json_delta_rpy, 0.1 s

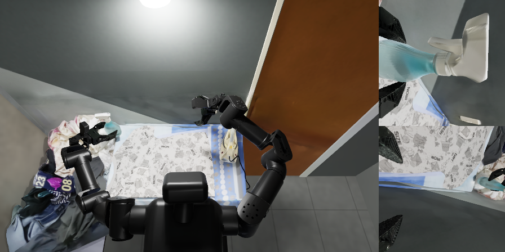R 580 -26 263, 26 58 -77, 93 7 36, 95. L 577 446 129, 69 -62 -37, -67 -74 0, 72. Camera -139 -36 1332, 51 2 -86, 1 -100 -2

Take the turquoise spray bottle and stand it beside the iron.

{"right": {"position": {"x": -12.5, "y": 2.3, "z": -3.6}, "rotation": {"roll": 1.7, "pitch": 4.5, "yaw": -1.4}}, "left": {"grip": 0.35}}
